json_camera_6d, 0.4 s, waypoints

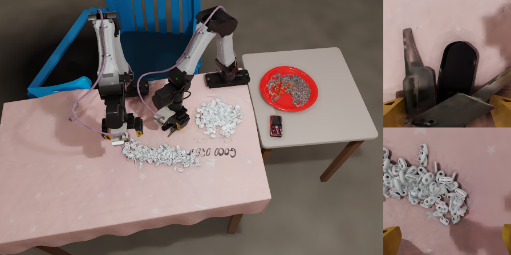R -254 31 1223, 4 70 71, -99 12 -6, 93. L -81 -26 1370, -15 67 73, -77 -54 34, 73. Camera 1239, -1 -52 -85
{"right": {"position": [-0.254, 0.031, 1.223], "rotation": [0.124, 0.706, -0.698, -0.991, 0.118, -0.057], "gripper": 0.093}, "left": {"position": [-0.081, -0.026, 1.370], "rotation": [-0.622, 0.514, -0.591, -0.769, -0.541, 0.339], "gripper": 0.073}}

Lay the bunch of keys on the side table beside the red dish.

{"right": {"position": [-0.254, 0.032, 1.223], "rotation": [0.124, 0.705, -0.698, -0.991, 0.118, -0.057], "gripper": 0.094}, "left": {"position": [-0.065, -0.044, 1.327], "rotation": [-0.544, 0.565, -0.621, -0.830, -0.471, 0.299], "gripper": 0.068}}
